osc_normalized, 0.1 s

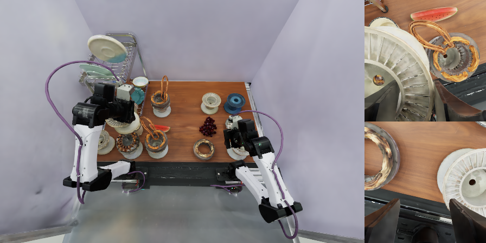R 145 -266 189, 55 14 -82, 26 -97 0, 57. L 196 252 356, 59 -22 -77, -31 -95 3, 37. Camera -182 5 961, 50 0 -86, 1 -100 1

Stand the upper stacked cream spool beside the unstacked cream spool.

[0.000, 0.000, 0.000, 0.000, 0.000, 0.000, -0.35, 0.014, -0.086, 0.024, -0.010, -0.001, -0.042, 1.00]
